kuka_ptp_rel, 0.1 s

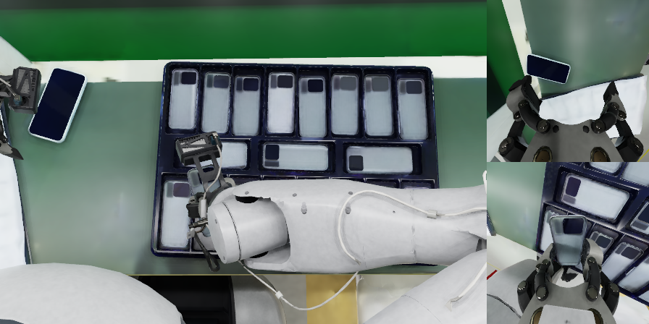R joints 3 -31 -37 -138 25 49 8, 243 -113 108, 26 33 -91, 31 -92 -24, 52. L joints -2 -29 14 -103 28 -44 -41, 374 216 151, 0 -34 -94, -100 0 0, 119. Camera 151 -196 900, 19 3 -98, 0 -100 -3

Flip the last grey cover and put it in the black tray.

R: PTP_REL {A1 0.75, A2 -2.95, A3 0.20, A4 1.17, A5 8.05, A6 2.45, A7 -3.66}
R: GRIP(41.0)
L: PTP_REL {A1 -0.07, A2 -0.01, A3 0.20, A4 0.00, A5 0.04, A6 -0.07, A7 0.08}
L: GRIP(120.6)
